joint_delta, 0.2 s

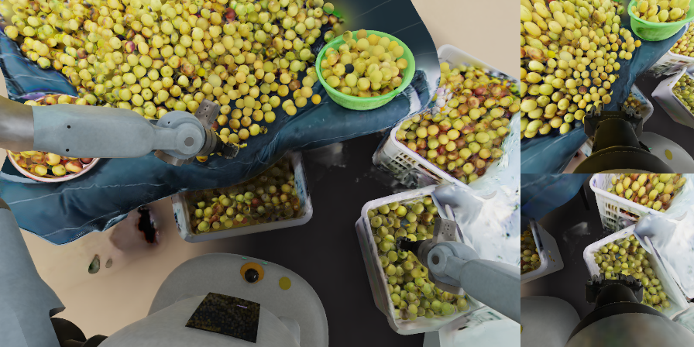R joints 34 26 -129 97 116 -5 17, 318 -427 305, 21 0 -98, -1 -100 0, 34. L joints -32 -47 96 -104 -129 18 -34, 454 123 425, 26 -21 -94, -31 -94 13, 40. Camera 175 -23 1357, 24 5 -97, 21 -98 0

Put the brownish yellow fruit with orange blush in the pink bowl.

R500500500500500500500501 L449435576523522523540501
